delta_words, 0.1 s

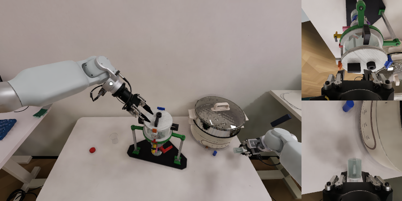R 551 808 471, 0 93 37, 1 -37 93, 36. L -8 464 436, 69 70 -16, 25 -2 97, 48. Camera 833, -1 65 76, 100 1 0

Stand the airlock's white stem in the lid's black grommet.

R left 1 up 30 near 2 tipaway 0 close 36 L left 12 up 17 near 2 ccw 5 tipright 1 open 1
